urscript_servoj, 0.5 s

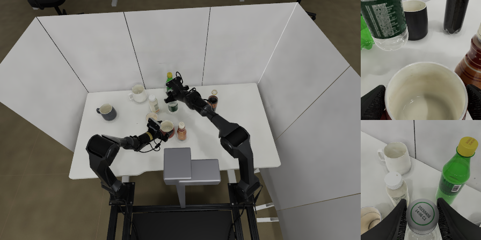R joints 36 116 -103 0 27 -2, 472 57 260, 63 52 -58, 63 -77 0, 31. L joints -26 99 -29 21 -40 -7, 334 87 115, 66 -59 -48, -67 -74 -1, 83. Camera -171 -25 1091, 49 3 -87, 1 -100 -3
servoj([0.6265, 2.0292, -1.8062, -0.0004, 0.4666, -0.0294]) # right
rq_move(176) # right
servoj([-0.4593, 1.7293, -0.5069, 0.3707, -0.6905, -0.1266]) # left
rq_move(44) # left

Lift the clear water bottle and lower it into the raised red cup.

servoj([0.6682, 1.9508, -1.9564, -0.0080, 0.6355, -0.0203]) # right
rq_move(254) # right
servoj([-0.4973, 1.5766, -0.4721, 0.3285, -0.6123, -0.1504]) # left
rq_move(148) # left
